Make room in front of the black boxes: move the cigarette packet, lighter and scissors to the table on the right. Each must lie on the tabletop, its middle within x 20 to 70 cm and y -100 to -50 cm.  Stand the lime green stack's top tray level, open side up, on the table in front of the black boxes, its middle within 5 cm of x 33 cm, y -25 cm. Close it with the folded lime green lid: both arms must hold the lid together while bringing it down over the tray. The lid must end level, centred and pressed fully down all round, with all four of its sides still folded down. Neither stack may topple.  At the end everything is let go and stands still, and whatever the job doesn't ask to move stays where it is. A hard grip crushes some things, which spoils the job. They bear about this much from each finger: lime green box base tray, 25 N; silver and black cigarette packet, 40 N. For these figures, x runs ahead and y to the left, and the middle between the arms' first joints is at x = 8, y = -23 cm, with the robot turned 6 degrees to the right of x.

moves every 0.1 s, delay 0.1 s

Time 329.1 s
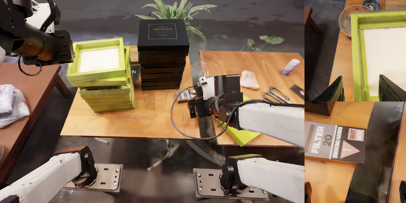C555 R544629339489572569597492524097 L440570340491574567599499515039

R489467511519515504500
R488467513518515505500
R481468511518512505500
R487468513517511506500
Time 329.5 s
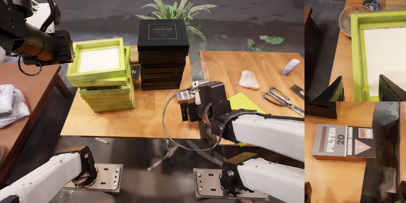C555 R540628338497568573598489515097 L440570340491574567599499515039

R492471519515509506500
R494474523513507506500
R491476524512504507500
R487472526513502507500
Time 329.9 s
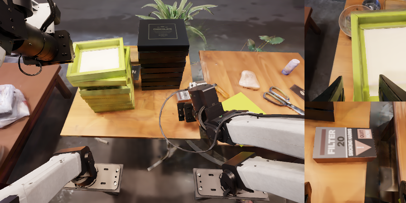C555 R541630338504567574599486508097 L440570340491574567599499515039

R484469528515502508500
R483467530515501508500
R482466530515501509500
R483464528515500509500
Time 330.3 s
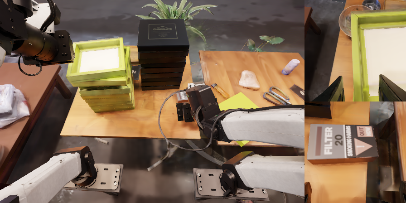C555 R540632340505567574599486506097 L440570340491574567599499515039

R484464525515500509500
R485464523514500508500
R486466522513500508500
R486467521513500507500
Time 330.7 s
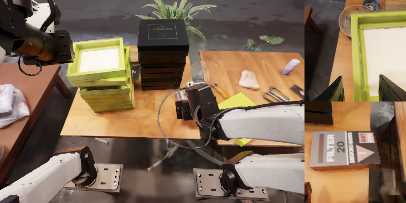C555 R540631341504565575599487506097 L440570340491574567599499515039

R486467520513500507500
R488470518511500507500
R493478512508500505500
R497488506504500503500
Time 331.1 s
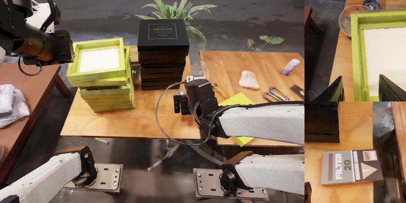C555 R537623346501558581600491505097 L440570340491574567599499515039

R499497501
hold
hold
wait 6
R500502499
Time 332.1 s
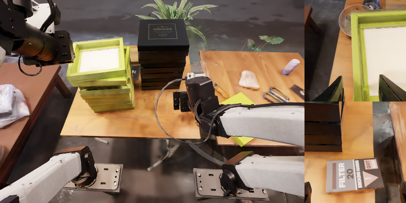C555 R536622347501557582600492504097 L440570340491574566599499515039

R501512503499496502500 L498511503500499500500
R501523508499493505500 L497522507
R501532511499491505500 L496528511
R497536510500489505500 L495523514503499501500
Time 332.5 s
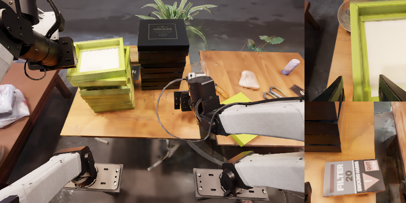C555 R538629348498560580600495506097 L440579340491578562599499515039

R491526512503490505500 L495511516506499501500
R490517515506492504500 L495505515507498501500
R491509514507494503500 L496499512506499501495
R494507512506496502500 L496498508505499501495
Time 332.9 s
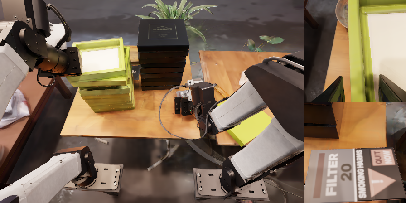C555 R537637352490560580599500512097 L439584343491576564599499515037

R497507505503497500495 L497497505503499501494
R499506500501498499495 L497497504503499501494
R501507496499498498494 L497497503502499501494
R502507496499498498494 L498497503502499501494
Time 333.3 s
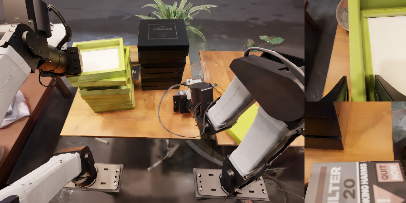C555 R535637354488557582599501514091 L439584344490576565599500515027

R502507496498499498494 L498497502502499500494
R502507496499499498494 L498497502502499500494
R502507495498499498494 L499498501501500500494
R502507495498499499495 L500499500501500500494
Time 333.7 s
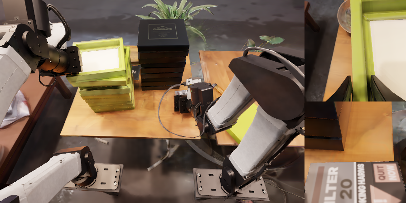C555 R535637355488556582599500514087 L438583344489575566599500516019

R502507494497499499495 L500500500501500500494
R502508494497500499507 L500500500500500500494
R503500490497500499500 L500499500500500500495
R504492487497500499500
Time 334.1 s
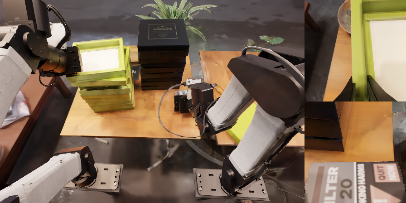C555 R535637355487555582599500515087 L438584344489575566599500516011

R504485484497500499500
R502478486 L500499500
R500474489
R501474489
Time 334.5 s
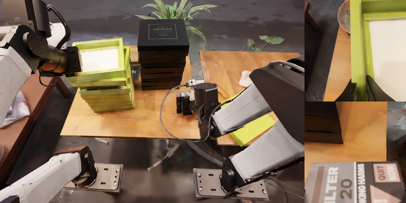C555 R537632350488557581599500515087 L438584344489575566599500516011

R500484492 L500490499
R500492495 L500483499
R500499498 L500477500
R499496501 L500483500
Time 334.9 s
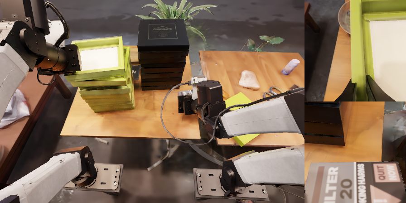C555 R538630347488560579599499516087 L438578345489573567599500516011

R498492503 L501489498
R497491504503501501500 L501493495
R497490505503501501500 L501490496
R498490505503501502500 L500489497
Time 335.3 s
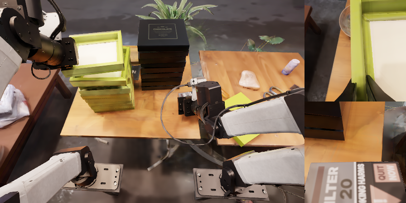C555 R537630346488560579599498516087 L438576344489574566599500516011

R499491505503501502500 L500489497
R498493505503501501500 L500491497
R499495504 L501491497
R499496504 L501494497
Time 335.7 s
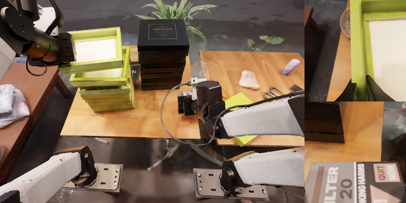C555 R537629347489559580599499515087 L438573343489574566599500516011

R499496503 L501496498
R499497502 L501498499
R499498502 L500498500
L500497500
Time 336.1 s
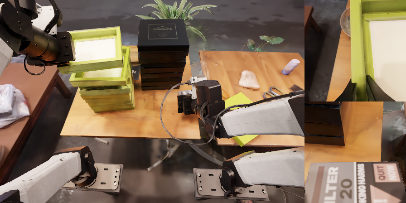C555 R537628347489558581599499514087 L438573343489575566599500516011

L500497501
L500498500
hold
hold
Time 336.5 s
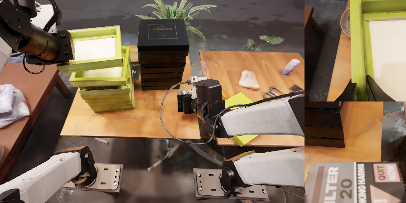C555 R537628348489557581599499514087 L438572343489575566599500516011

hold
R505493496498498501500 L509495493501503499500
R510485492497496501500 L518489486502505499500
R517486498495492502500 L529487479501512498500
R523496503492488502500 L536487475501518497500
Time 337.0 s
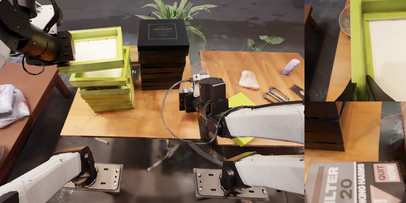C555 R542620350487554583599501514087 L443569339494574567599499510011

R524512506489488501500 L534491474499521497500
R519517505489488501500 L535496474497524498500
R514514507492490501500 L533497475496524500500
R515508511495493501500 L532497476497524502500
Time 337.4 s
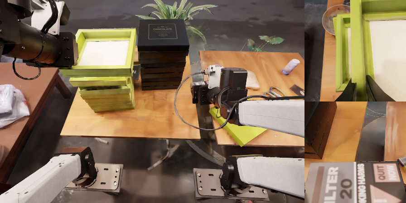C555 R552623355485560579598503517087 L452566332508574566600498490011

R518505513497496501500 L530498478499520503500
R520504514498499501500 L528500479500517504500
R521504515498501500500 L527502481501514504500
R522503516499503500500 L523503483502509504500
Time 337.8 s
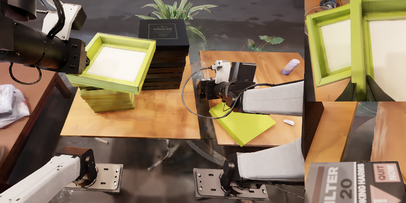C555 R559623360487561578599503514087 L461565327518574565596501472011

R523501518500505500500 L522506485502506503500
R525500519501507500500 L521509486502502503500
R526499520501509500500 L521514488501500502500
R528498521501512500500 L521513489502498501500
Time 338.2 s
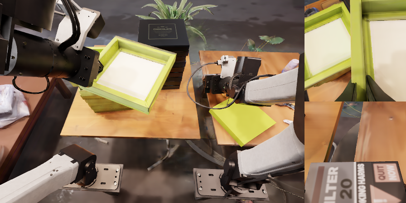C555 R566623367493561579600502508087 L471565320526572564590505458011

R529497522501515500500 L521512490503495499500
R530497522501518500500 L523511490503495498500
R532497522501521499500 L524514491503493497500
R533498521500523499500 L525517493502492496500
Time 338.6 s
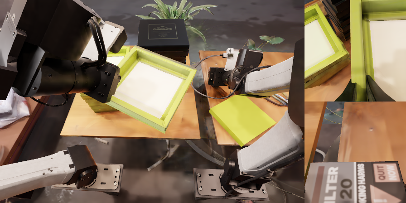C555 R574621375505559581600501492087 L482567314532570564587504452011

R533500521500524499500 L526521495502490496500
R532502520500525499500 L528522496502490495500
R528512517499523500500 L527524499502488495500
R526520514499522500500 L526527501501486495500
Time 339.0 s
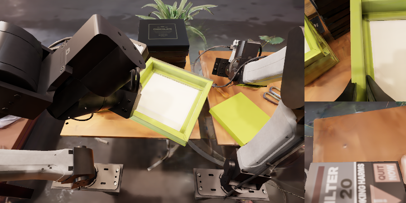C555 R584621384527557577595500467087 L493575310531571564589502455011

R520529508499517500500 L522530505501484495500
R515534504499512500500 L519532507501484495500
R509532501500507500500 L514534509501483496500
R505528501501504500500 L511535511502482496500
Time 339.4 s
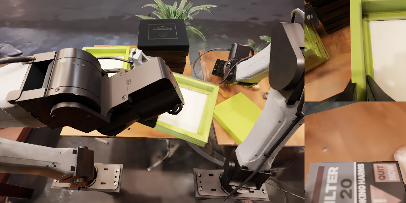C555 R588630385535559572590499457087 L499585311523572565594501466011

R503521500502502500500 L507534513502481497500
R502518499 L505536514502481498500
R501513497 L502536515501481498500
R501511494 L500536517502480498500
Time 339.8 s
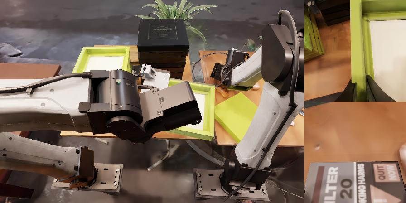C555 R588634387536557574590500456087 L503596314513573567598500482011

R500510493 L498536518502480498500
R500511492497501500500 L498536517502482499500
R500512491496501500500 L496536516502483499500
R500513491496501500500 L495536515502484499500
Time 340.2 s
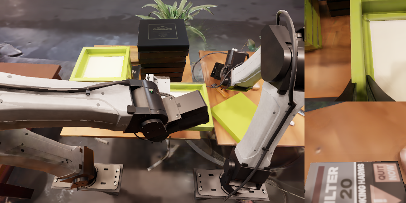C555 R589634387537556574590500456087 L504608319500574567600498502011

R499512492496501501500 L494537515503485499500
R499509494 L493537515503487499500
R499504497 L491537514503489499500
R500502498 L490536513504491499500
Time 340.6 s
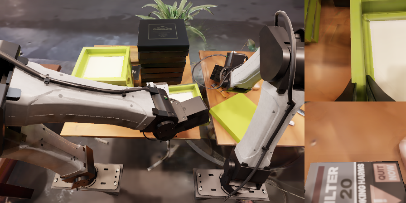C555 R589636386537557573589500455087 L504619323494575566599496513011

R500502498 L488536512504494499500
R500502498 L487534510504496500500
R500502498 L488525508503498501500
L488520506503499503500
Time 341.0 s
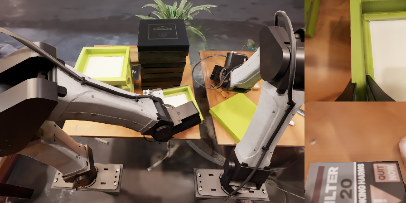C555 R589637386537558572589499455087 L502629326492574566598493519011

L487518504502500504500
L484519502501500506500
L483517501501501507500
L483514499500501507500
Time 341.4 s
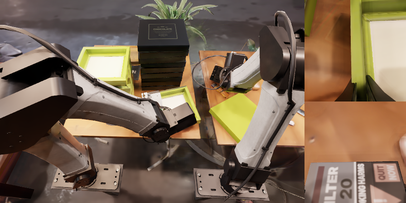C555 R588637385537559572589499455087 L501633327493574567598492519011

L482512498500501508500
L481512497499500509500
L480513496499500510500
L479514496499500510500
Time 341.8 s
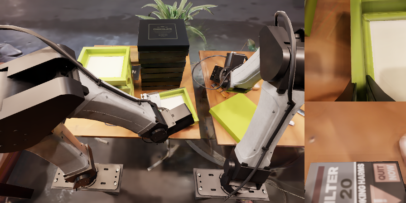C555 R588637385537559572589499455087 L500634327492574567598493519011

L479512496499501509500
L481510496499501508500
L483508496500500508500
L486506496500500507500
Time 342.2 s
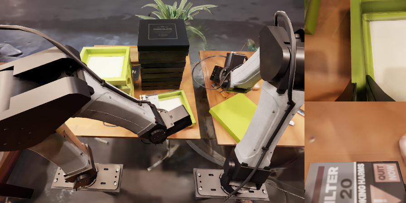C555 R588637385537559572589499455087 L498636327490574566598496519011

L486506496500500507500
L486505497500500506500
L486505497500500506500
L487505497500500506500
L490503498500500505500
L494501499500500504500
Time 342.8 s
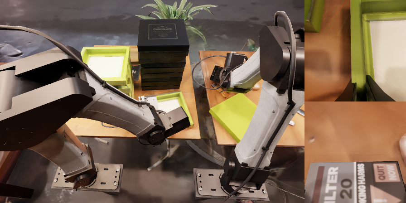C555 R588637385537559572589499455087 L496637327488574566598499519011

L495501499
L497501499
L498501499
L498501499
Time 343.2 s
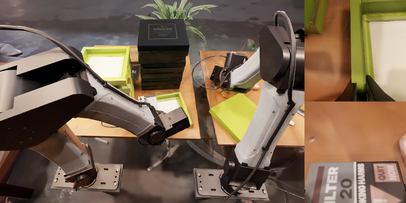C555 R588637385537559572589499455087 L495637327487573567598500519011

L498501499
L499501499
hold
L499501499
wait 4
R500499501501500499514
R500499500501499500511
R500499500501500500507
R500499501
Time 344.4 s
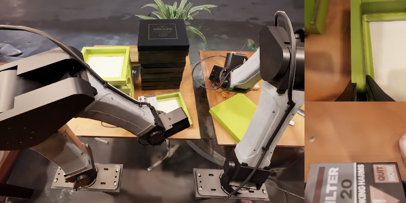C555 R588637385537559572589499455097 L495637327487573567598500519011

R500487502
R500475502
R499464500
R499457499
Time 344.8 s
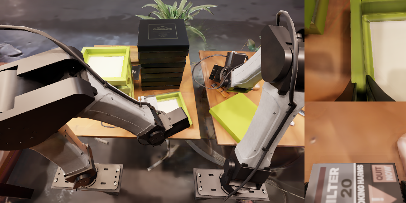C555 R588633385537558573589500455097 L495637327487573567598500519011

R498460494498502500500 L499501499500501500525
R497466490496504501500 L499501499500501500525
R499478485492511502500 L502501499500500498514
R501487482489517504500 L505502499499500496500
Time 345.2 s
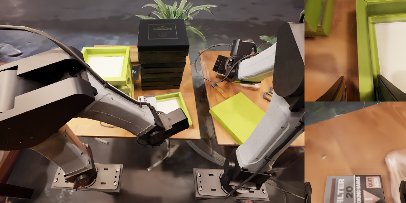C555 R588620383539557572588500452097 L493637327484572567598504519035

R505494481487522505500 L506490499499500496500
R508497478487525505500 L506478498499500496500
R510498476487527506500 L507466496499500496500
R511499475487528506500 L511456498501500495500
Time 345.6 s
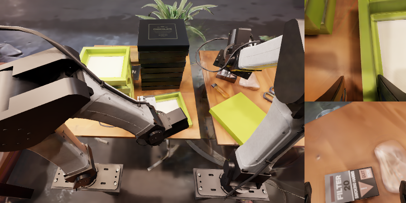C555 R589616380550566556574501433097 L493633325484575565598506518035

R511502474486528506500 L519455498503503495500
R510507473485528507500 L522459497502507496500
R509513470484528508500 L525469497502514496500
R508513469484528508500 L528474499501519496500
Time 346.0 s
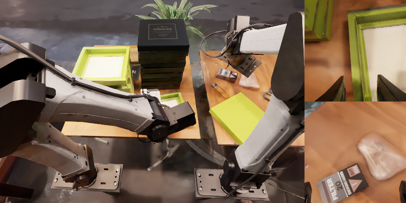C555 R592614378555573540558501418097 L497625323489575565599505511035

R508510468485528508500 L531478500501524495500
R508508467485528508500 L534481501501526495500
R508508465485528509495 L536483501502527494500
R509508463485528509495 L536484501502528493500
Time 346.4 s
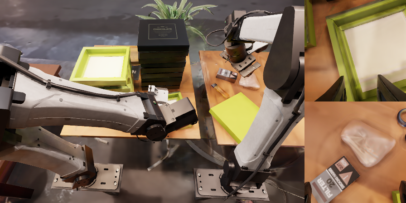C555 R593615375555581521536500407096 L503622322503578563599507487035

R509508461486528510494 L537484502502529493500
R506508460487527511494 L539482502502529492500
R502509460488526512494 L540481504502528492523
R501509460488526513494 L539481504502528491523
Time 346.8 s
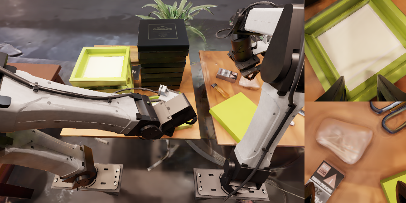C555 R596615368550587504511498401087 L510623320519580556591507459046

R499509460489526514494 L539480504502529491512
R498509459490527514494 L540479505502529491500
R496509457490526515494 L542478505503529491500
R495509457491526515494 L544476506503529490500
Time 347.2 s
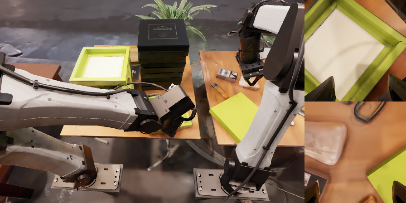C555 R597617361537592490487495401079 L516623319533583545576505435058

R494509455492526515494 L548474508503530490500
R492509453493526515494 L549472510503529489500
R489508449494525516494 L550471511503530489500
R488502450496525515494 L549472511503529489500
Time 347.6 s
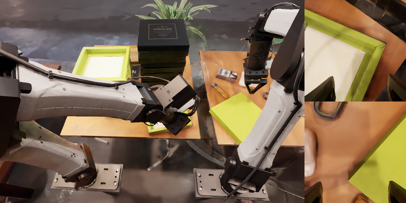C555 R598622351521596481464490407070 L525623320543585530556501417058

R489496463497518511494 L540473510504522489500
R489495468498517510494 L537475510504520490500
R489497470498515510494 L534476510504519491500
R489498467497515510494 L534476512504518491500
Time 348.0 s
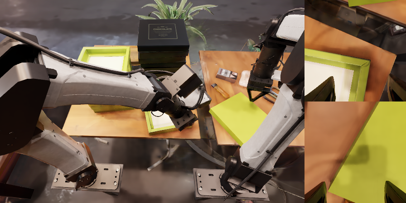C555 R597622342507598481447487416061 L533622321550585517535498406058

R492496474497512508500 L528477511504513491500
R492495479498510507500 L524478510504511492500
R491496480498509506500 L523479510503510492500
R491496478497509506500 L524479512503509492500
